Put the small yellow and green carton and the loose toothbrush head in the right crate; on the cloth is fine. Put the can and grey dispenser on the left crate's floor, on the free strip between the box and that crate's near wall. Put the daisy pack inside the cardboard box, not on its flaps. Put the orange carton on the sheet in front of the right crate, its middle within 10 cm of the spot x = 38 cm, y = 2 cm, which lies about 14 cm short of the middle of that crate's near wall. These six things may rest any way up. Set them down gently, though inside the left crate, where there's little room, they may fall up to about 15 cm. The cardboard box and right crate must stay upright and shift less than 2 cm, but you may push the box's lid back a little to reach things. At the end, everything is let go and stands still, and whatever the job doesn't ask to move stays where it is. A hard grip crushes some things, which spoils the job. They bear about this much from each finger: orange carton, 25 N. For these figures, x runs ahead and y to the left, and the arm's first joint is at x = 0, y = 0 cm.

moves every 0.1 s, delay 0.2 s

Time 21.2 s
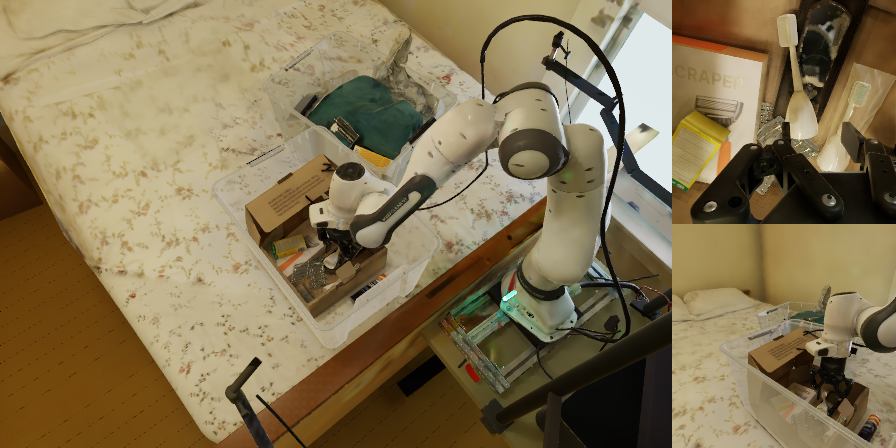C559 R502814409490598485581499442053e593672406

R488519503
R488511504
R489507504
R491506503
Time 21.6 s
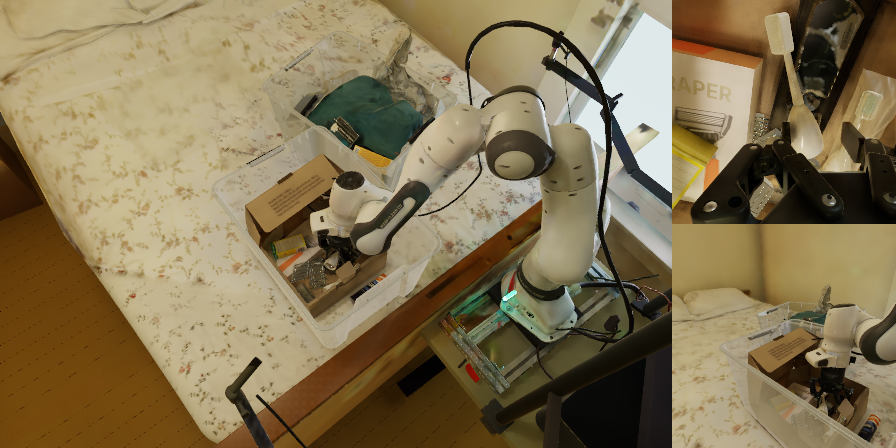C559 R501820408490598485582500442053e589675408

R495505502
R498504501
R500502501
hold
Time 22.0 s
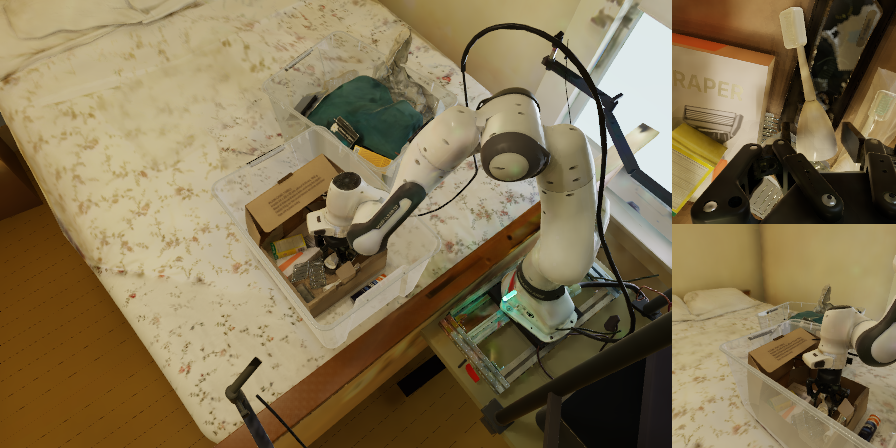C559 R499822409489598485582500443053e588677409

hold
R501498500
R501498500
R501498499
R501498500
R501498499
R501498499
R501498499
R501498500
R501498500
R501498499
R501499499
R502499499
R502500499
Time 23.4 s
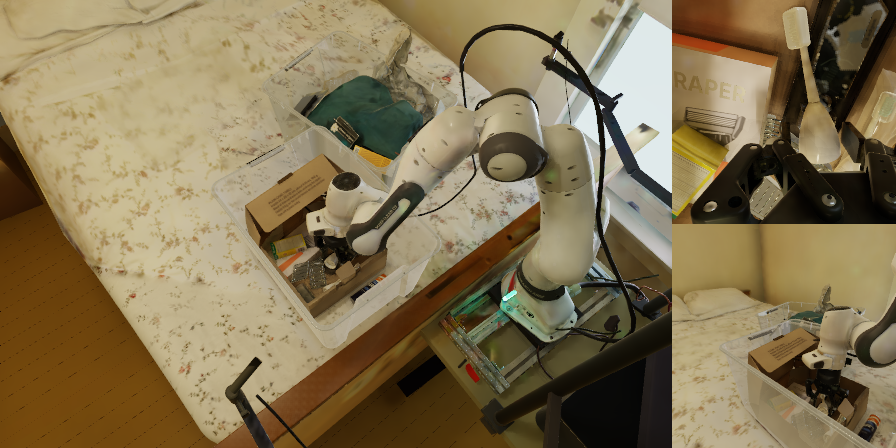C559 R499822409489598486582501443053e587677409

R502500499
R502500499
R502500499500499499460
R502500499500499499460
R502500500500500499460
R502500500499500499461
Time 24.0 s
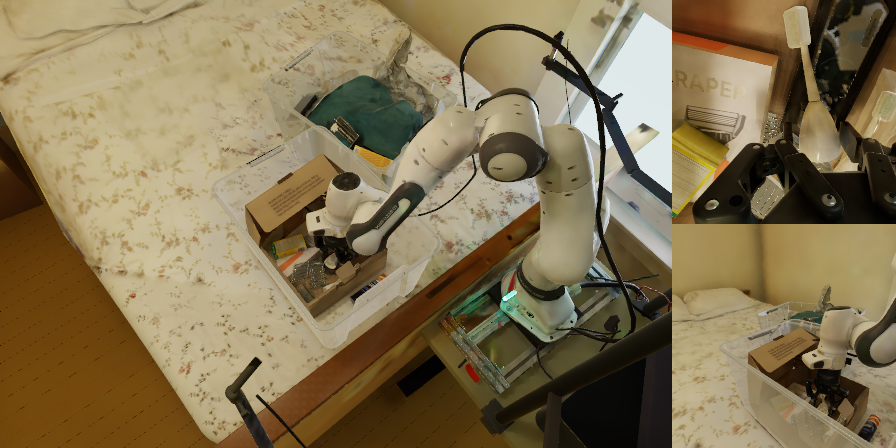C559 R499822409489598486582501443040e587677409

R502500500499500499466
R502500500499500499466
R502500500499500499466
R502500500
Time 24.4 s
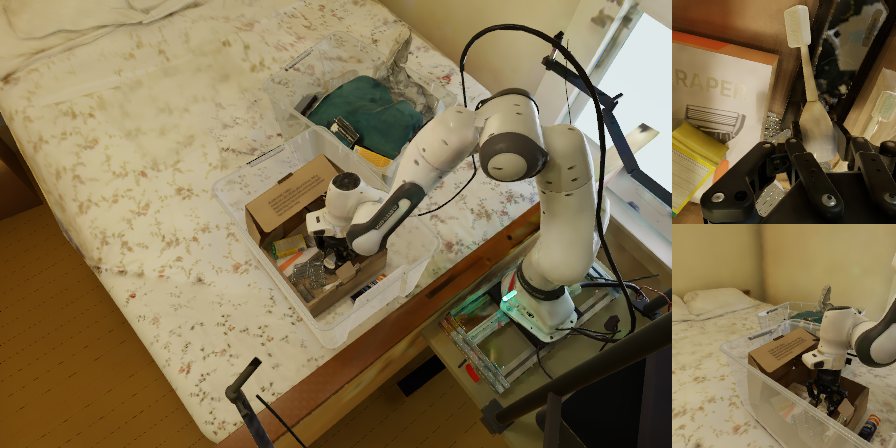C559 R499822409489598486582501443035e587677409

hold
hold
hold
hold
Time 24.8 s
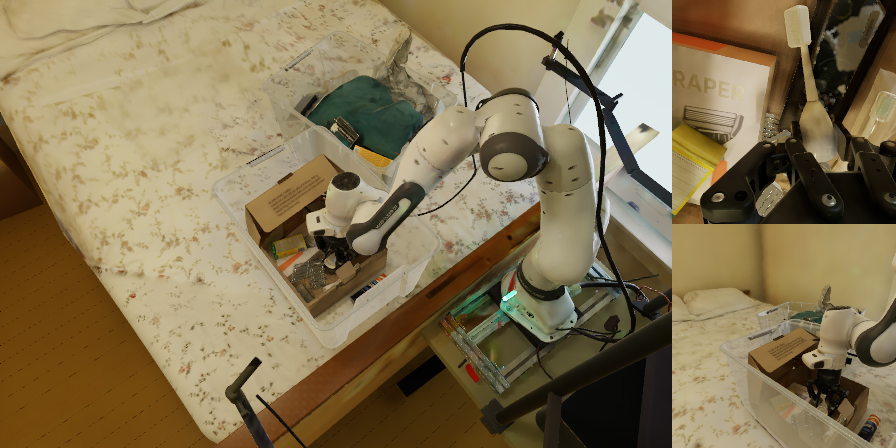C559 R499822409490598485582500443035e587677409

hold
hold
hold
R499488499
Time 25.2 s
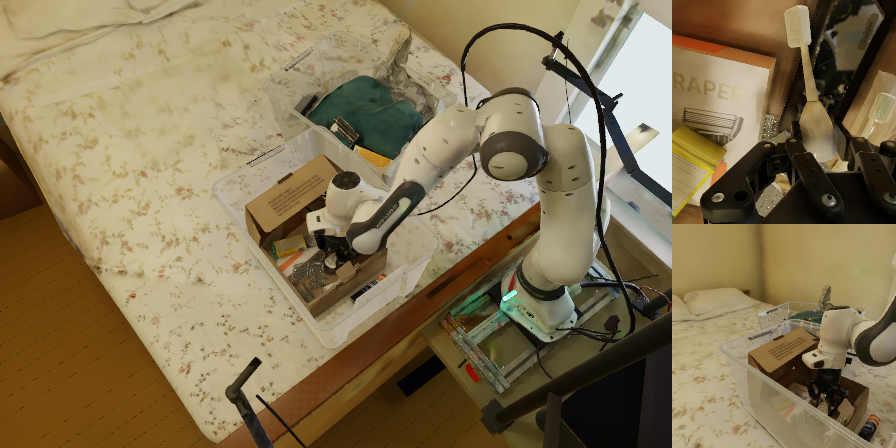C559 R499822409490598485582500443035e588677409

R499476499
R499462499
R499452500501501501490
R502440499503503500490
R505433498504506500490
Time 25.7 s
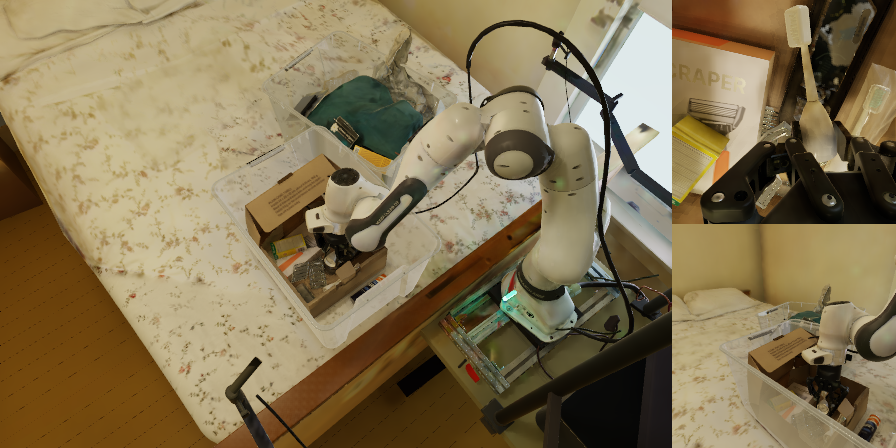C559 R499815409490598484582499443035e591673407

R508425496505508500490
R510420494505511499490
R512418494506512499490
R512418495506512499490
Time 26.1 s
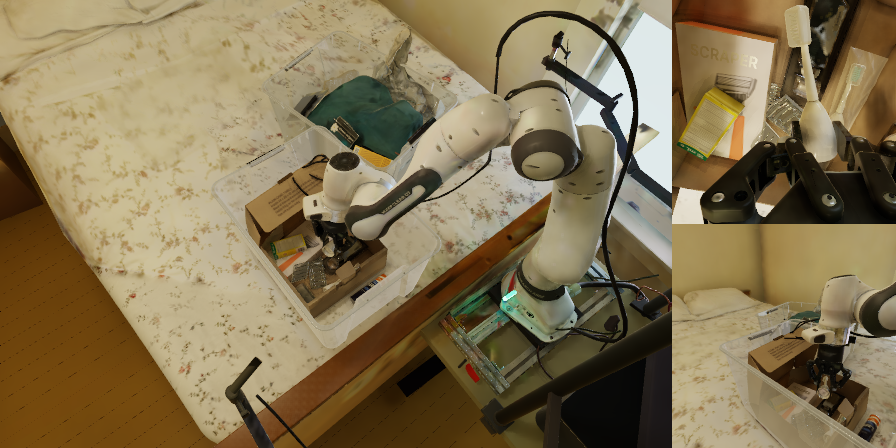C559 R499795408490599487580500440035e601665400

R514420502506512500490
R515421508505513500490
R517425521505512501490
R517429532504512501490
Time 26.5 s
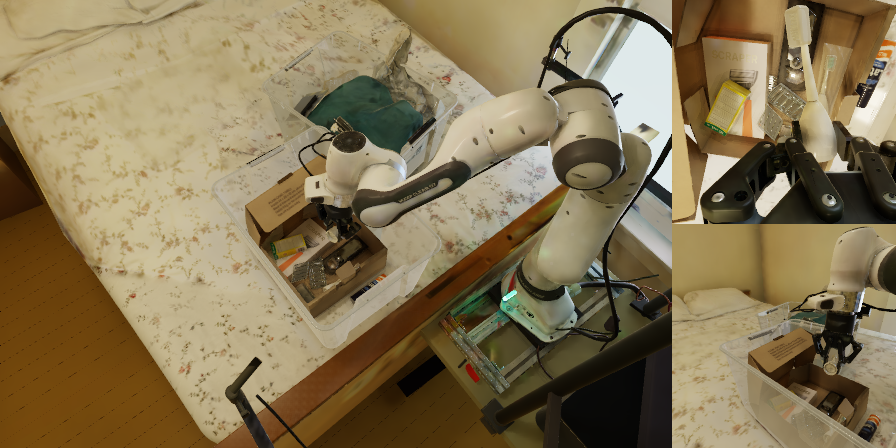C559 R502772407491599493574502432035e615658391

R519436546503512501490
R519442554502511501490
R517452563502511501490
R514460568502509501490
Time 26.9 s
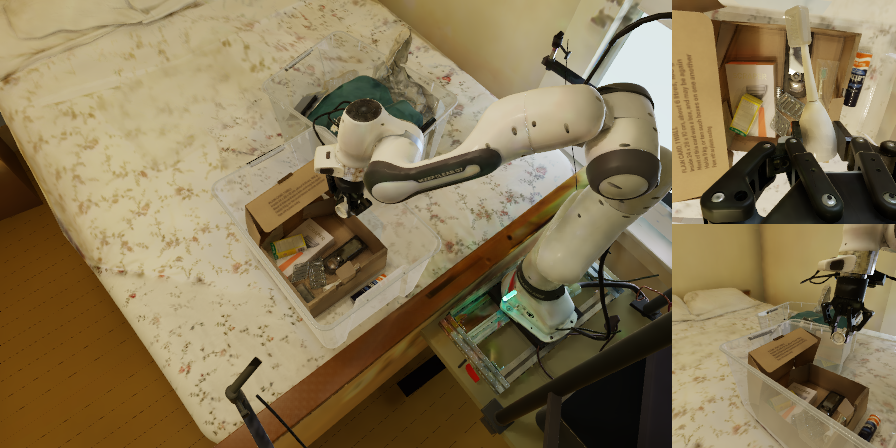C559 R509752417491600498567504425035e625655386

R510471573502509501490
R507480578502508500490
R504489581503508500490
R501496584503507499490
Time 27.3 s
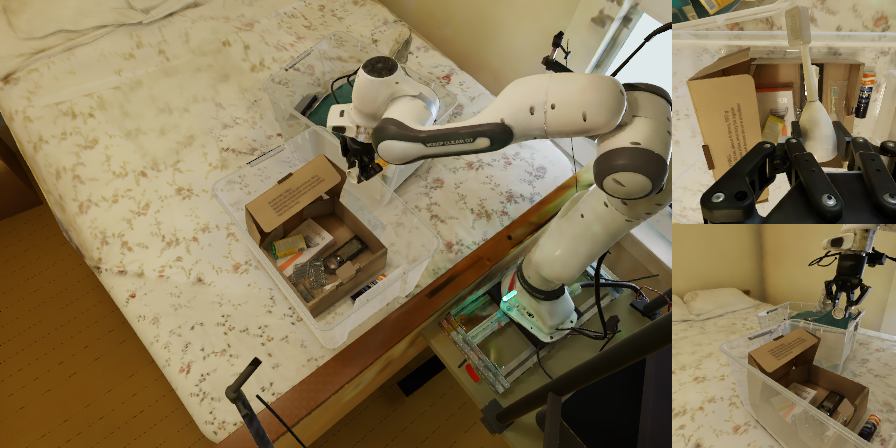C559 R516742437490600500559506419035e628655387

R498502586503507499490
R496505587503507499490
R495506588503507499490
R494506589504507499490
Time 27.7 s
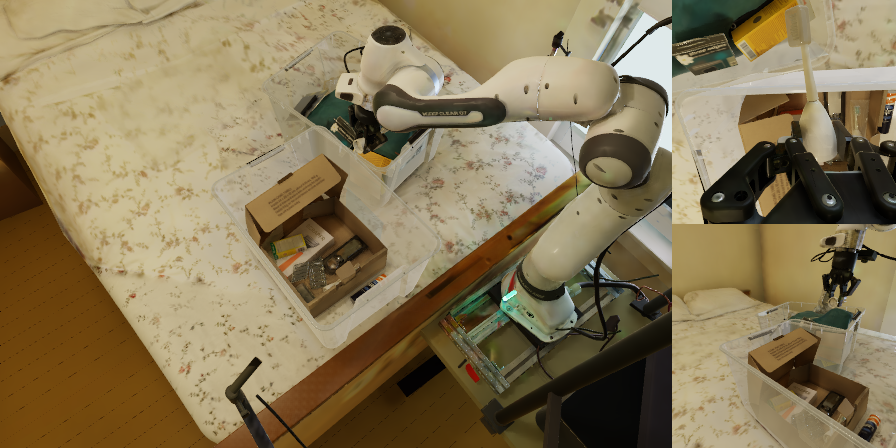C559 R520741459490599502553507415035e625656393

R494506590504507499490
R494506590504507499490
R494506591504507499490
R495506592504507499490
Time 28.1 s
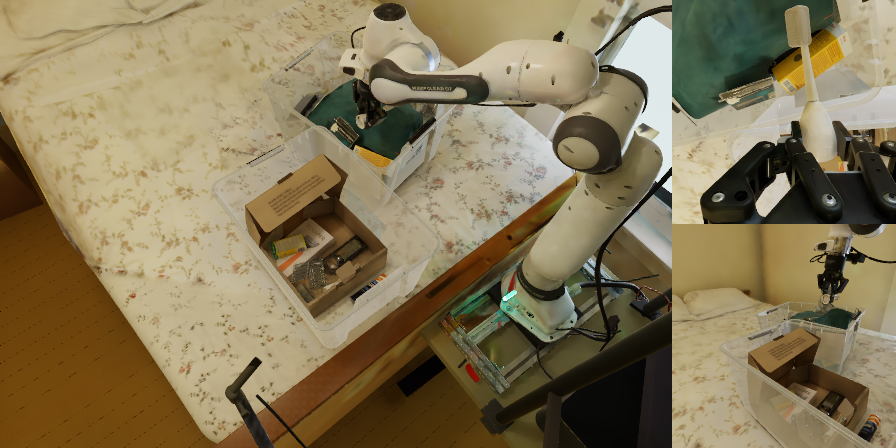C559 R521743482490599505546509412035e619659403

R495510591503507498490
R495515591503507498490
R494530583503507498490
R494545577503506498490
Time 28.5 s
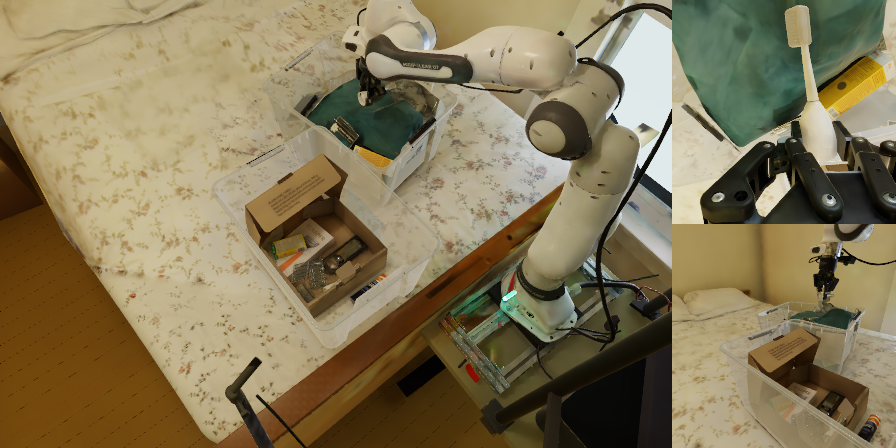C559 R523744505491599507540510409035e612665414

R493556561503505498490
R491561550503504499490
R489552538504503500490
R489542530505503500490
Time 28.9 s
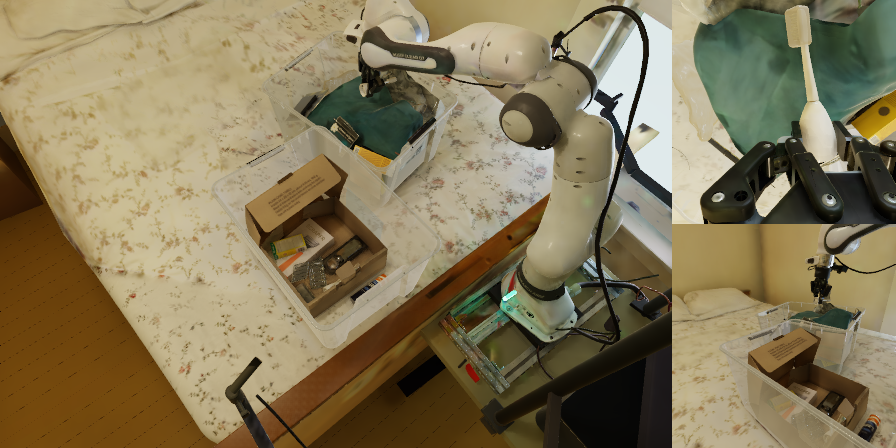C559 R525758520493600506535508407035e607673425

R490532525505502500490
R491526521505502500490
R493517519505502500490
R493511517505502500490
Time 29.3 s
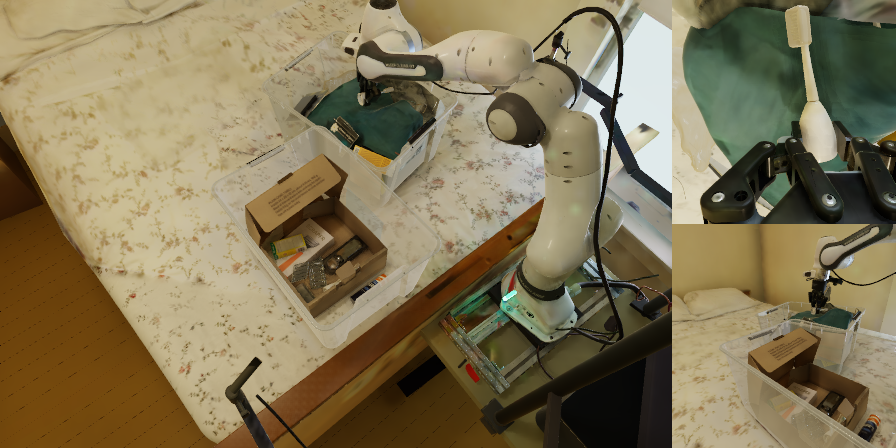C559 R524770524493600505534508406035e604678430

R494506517505502500490
R494503516505502500490
R494503516505502500490
R494503515505502500490
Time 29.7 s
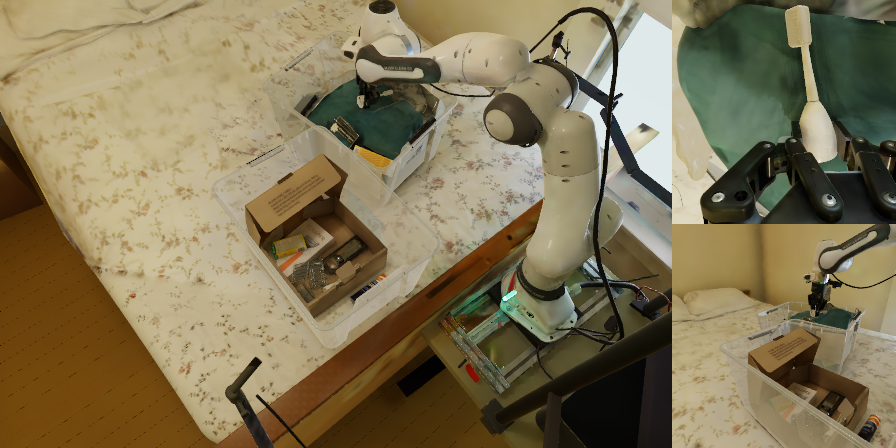C559 R524772524493600505533508406035e603679431

R494504513505502500490
R495504509503501500490
R496503504
R498501501
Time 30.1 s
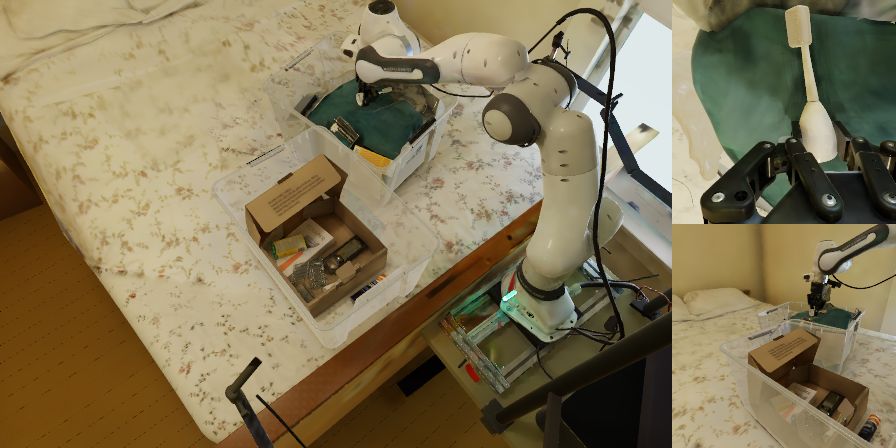C559 R523772528492599509532511406035e602680432

hold
R500498499
R501498499
R501499499
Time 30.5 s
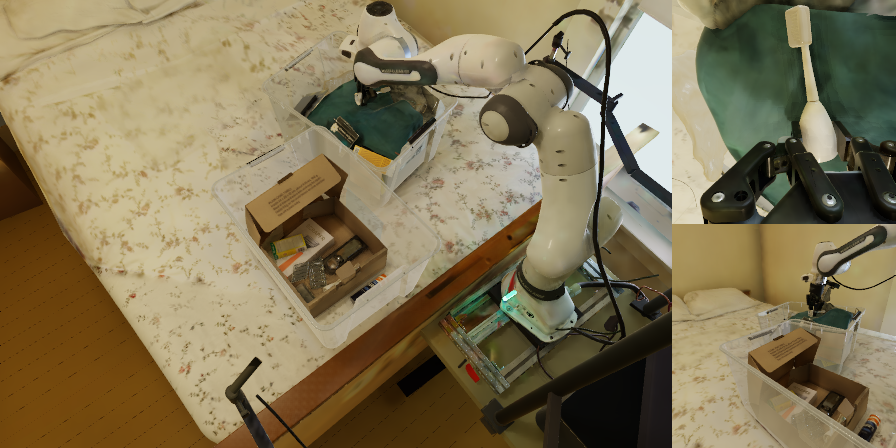C559 R522773528492599510532512406035e602681432

R502499499
R502500498
R501500498
R501500498
R501500498
R501500498
R501500498
R501500498
R501500498
R501500498
R501500498
R501500498500500500518
R501500498500500500518
R501500498500500500518
R501499498500500500510
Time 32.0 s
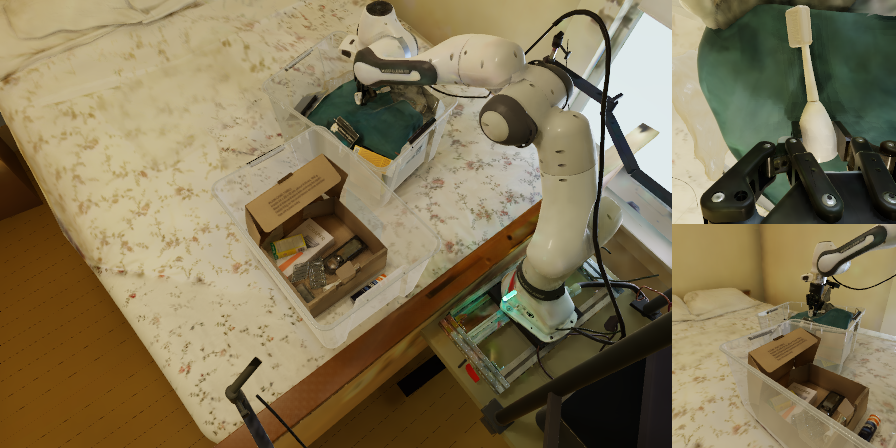C559 R522773529492599510532512406042e602681432

R501499498
hold
hold
hold
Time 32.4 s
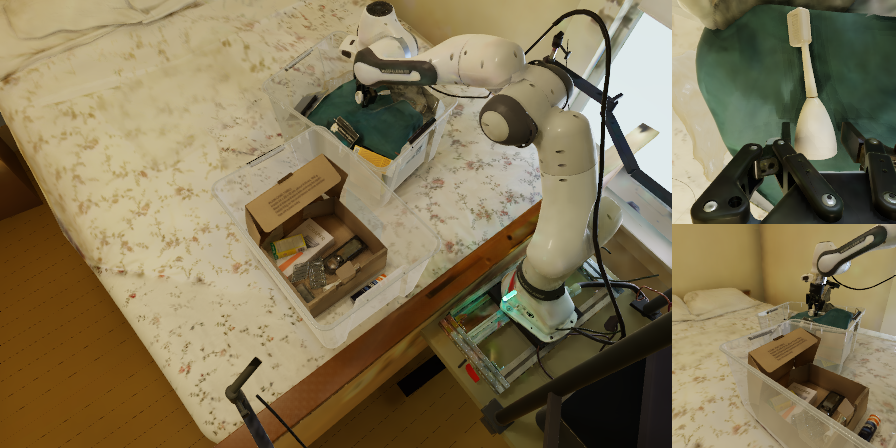C559 R522773528493599510532512406053e602681432

hold
hold
hold
hold
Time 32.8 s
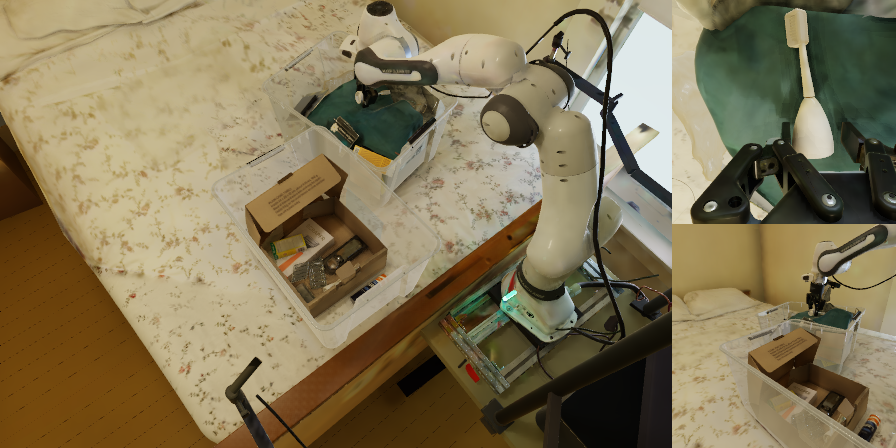C559 R522772528493599510532512406053e602680432

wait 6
R500488499497506502500
R500475496494511504500
R500465492490517506500
R501458487486520507500
R501463483483521508500
